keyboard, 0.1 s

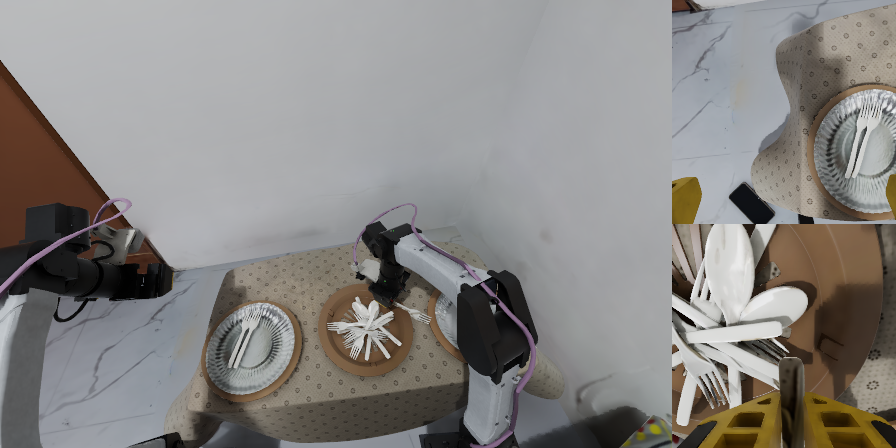R 126 708 386, 1 100 -2, 63 1 78, 10. L -403 492 305, -4 88 46, 100 1 8, 94. Camera 795, -1 73 69, 100 2 0

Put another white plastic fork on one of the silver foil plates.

R> d14 w1 e2 x5
